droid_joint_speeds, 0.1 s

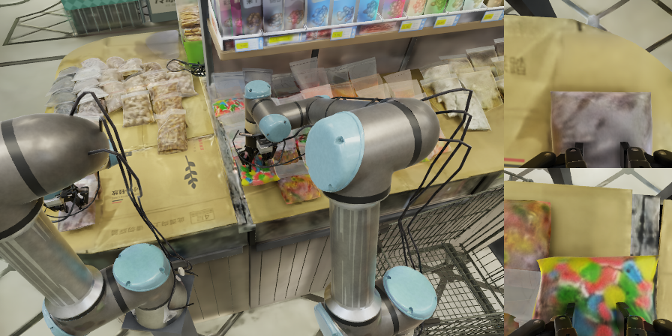R joints 116 -69 100 -119 -89 3, 458 74 84, -4 0 -100, -39 92 1, 46. L joints 126 -88 132 -134 -90 13, 239 645 45, 0 0 -100, -40 92 0, 36. Camera -319 22 924, 67 6 -74, 9 -100 1

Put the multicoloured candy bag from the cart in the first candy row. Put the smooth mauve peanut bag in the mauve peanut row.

[-0.01, 0.03, 0.02, -0.05, 0.00, -0.01, 0.93, 0.00, 0.00, 0.00, 0.00, 0.00, 0.00, 1.00]
